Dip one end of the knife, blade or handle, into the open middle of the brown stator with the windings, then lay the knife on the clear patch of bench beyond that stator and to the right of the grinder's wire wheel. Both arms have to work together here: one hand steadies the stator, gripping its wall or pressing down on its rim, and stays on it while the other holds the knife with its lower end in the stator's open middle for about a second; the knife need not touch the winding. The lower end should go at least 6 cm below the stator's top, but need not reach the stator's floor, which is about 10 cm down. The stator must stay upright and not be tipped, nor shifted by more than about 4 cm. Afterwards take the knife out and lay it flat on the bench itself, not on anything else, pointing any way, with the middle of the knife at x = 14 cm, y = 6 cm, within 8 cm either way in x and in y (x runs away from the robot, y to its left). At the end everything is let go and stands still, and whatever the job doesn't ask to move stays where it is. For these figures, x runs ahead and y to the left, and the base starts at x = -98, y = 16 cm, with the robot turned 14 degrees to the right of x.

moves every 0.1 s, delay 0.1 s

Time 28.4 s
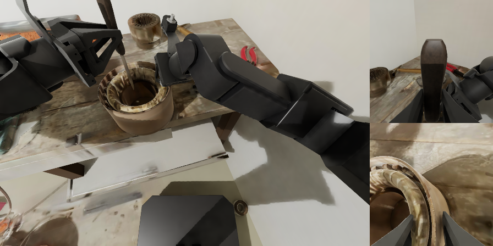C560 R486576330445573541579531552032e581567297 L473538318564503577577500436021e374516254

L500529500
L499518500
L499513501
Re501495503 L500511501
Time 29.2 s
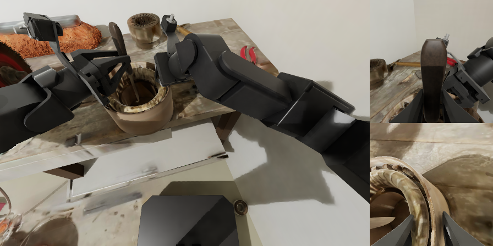C560 R486576330445573540579531553032e581567298 L473551318564504577577499436021e375522257

L500503502
L500504501
L499505501
L500503501
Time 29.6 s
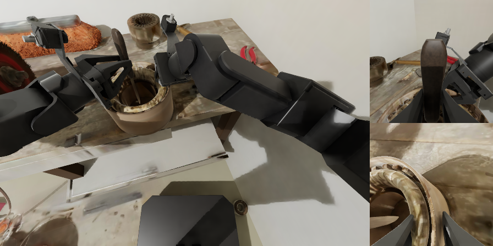C560 R486576330445573541579531553032e581566298 L473553318564504577577499436021e375523257

hold
hold
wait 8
L500476500
L500452500
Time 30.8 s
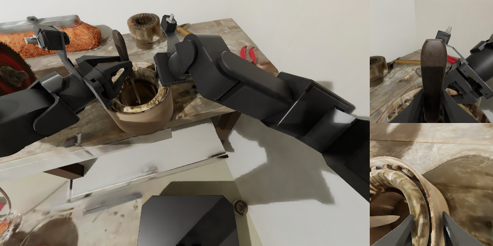C560 R486576330445573541579531552032e581566298 L473555319564506577577499436021e375523257

L501427500505500498490
L501422496506501498490
L499439505501504504490
L494447517500505509490e496484486
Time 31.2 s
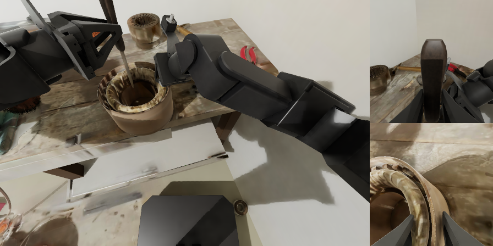C560 R486576330445573541579531552032e581566298 L474535319565509575576498434021e374516254

L485465534498503513490e499490495
L480481544496503514490
L481491545495503514490
L482495544495503514490
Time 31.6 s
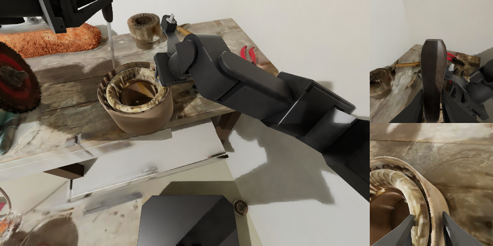C560 R486576330445573541579531552032e581566298 L472527326570527567568507427021e373511252

L483500541494504514490
L482503541494504514490
L482507541494504514490
L481508539494504514490
